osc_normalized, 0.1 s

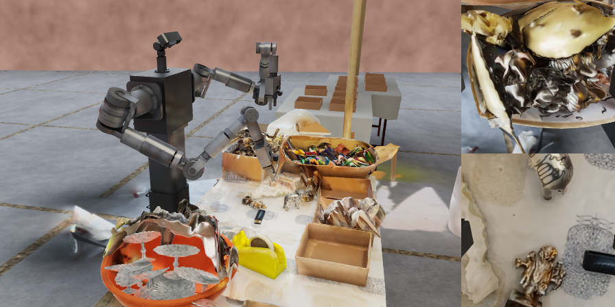R 552 -55 154, 38 9 -92, 25 -97 0, 79. L 423 407 350, 1 0 -100, -1 -100 0, 80. Camera 949 -1675 859, -32 88 -34, 94 34 0

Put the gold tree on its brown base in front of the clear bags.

[-0.135, -0.008, -0.045, 0.010, 0.009, -0.140, -0.99, 0.000, 0.000, 0.000, 0.000, 0.000, 0.000, -1.00]
